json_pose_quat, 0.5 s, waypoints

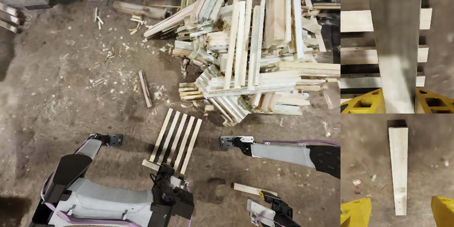R -250 -409 121, -2 -12 -99, 98 -20 0, 61. L -139 31 78, 0 3 -100, -94 34 1, 25. Camera 72 1 606, 16 1 -99, 1 -100 -1
{"right": {"position": [-0.250, -0.409, 0.121], "rotation": [0.040, 0.772, 0.632, -0.046], "gripper": 0.061}, "left": {"position": [-0.139, 0.031, 0.078], "rotation": [0.006, -0.575, 0.818, 0.013], "gripper": 0.025}}

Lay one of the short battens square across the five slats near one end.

{"right": {"position": [-0.250, -0.408, 0.121], "rotation": [0.039, 0.774, 0.631, -0.045], "gripper": 0.062}, "left": {"position": [-0.141, 0.024, 0.069], "rotation": [0.008, -0.572, 0.820, 0.006], "gripper": 0.011}}
